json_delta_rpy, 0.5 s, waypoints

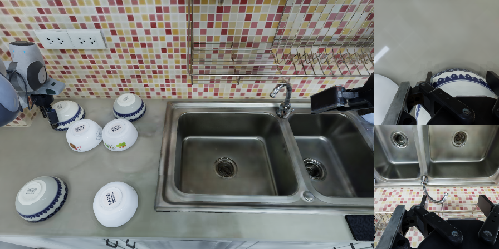R 351 -307 392, 49 -1 -87, 1 100 0, 88. L 600 604 26, -21 18 -96, 66 75 -1, 88. Camera 73 -24 695, 62 3 -79, 3 -100 -2

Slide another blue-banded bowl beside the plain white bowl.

{"left": {"position": {"x": 63.2, "y": -53.5, "z": -5.8}, "rotation": {"roll": -5.8, "pitch": -6.7, "yaw": -21.1}}}
